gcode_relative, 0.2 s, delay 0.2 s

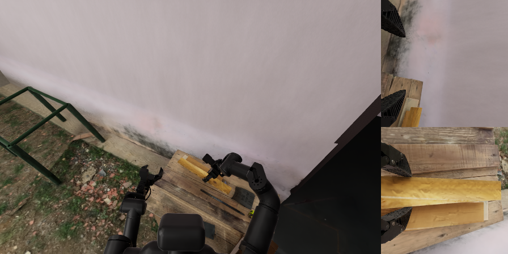R 562 -132 86, 21 36 -91, 84 -54 -2, 58. L 594 237 154, 95 -11 -28, -12 -99 -1, 95. Camera -63 -33 1232, 70 2 -71, 5 -100 2

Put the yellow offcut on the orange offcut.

T1 G91 G1 X13.0 Y-1.1 Z-3.9 A0.0 B0.0 C0.0 S17.3
